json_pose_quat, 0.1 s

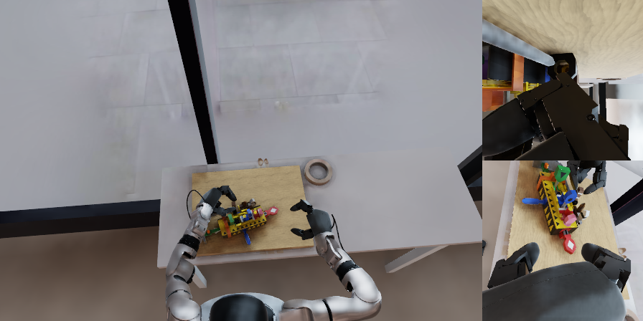R 308 -181 149, 30 75 -60, 90 -1 43, 55, tips -14 43 129, -15 107 126, -47 34 57. L 393 18 92, -9 -91 -39, 99 -10 -1, 23, tips 24 61 120, 28 91 124, 51 33 44. Camera -41 -21 1173, 49 0 -87, -3 -100 -2
{"right": {"position": [0.308, -0.181, 0.149], "rotation": [0.137, -0.569, -0.689, -0.428], "gripper": 0.055, "thumb": [-0.014, 0.043, 0.129], "index": [-0.015, 0.107, 0.126], "middle": [-0.047, 0.034, 0.057]}, "left": {"position": [0.393, 0.018, 0.092], "rotation": [0.367, 0.619, 0.561, -0.410], "gripper": 0.023, "thumb": [0.024, 0.061, 0.120], "index": [0.028, 0.091, 0.124], "middle": [0.051, 0.033, 0.044]}}

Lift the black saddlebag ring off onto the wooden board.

{"right": {"rotation": [0.137, -0.569, -0.689, -0.427], "gripper": 0.060, "index": [-0.015, 0.106, 0.126]}, "left": {"position": [0.393, 0.018, 0.086], "rotation": [0.363, 0.620, 0.567, -0.404], "gripper": 0.016, "thumb": [0.024, 0.062, 0.120]}}
